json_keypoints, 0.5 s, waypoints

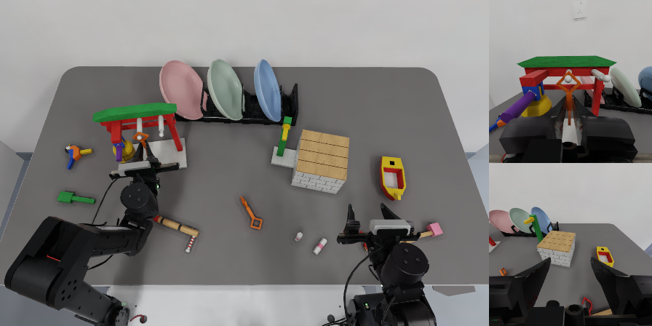R 228 -298 190, 94 3 -34, 3 -100 -1, 73. L 410 249 161, 99 17 0, 17 -99 0, 9. Camera -3 -9 880, 45 -1 -89, 0 -100 1
{"right": {"points": [115.1, -301.4, 230.6, 226.8, -251.7, 190.5, 229.2, -344.6, 189.5]}, "left": {"points": [292.2, 228.8, 160.7, 412.9, 235.1, 160.9, 408.0, 263.4, 161.1]}}

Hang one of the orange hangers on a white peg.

{"right": {"points": [115.3, -301.3, 230.5, 227.0, -251.4, 190.4, 229.3, -344.8, 189.4]}, "left": {"points": [292.7, 228.2, 160.2, 414.5, 228.0, 160.7, 407.4, 269.2, 160.8]}}
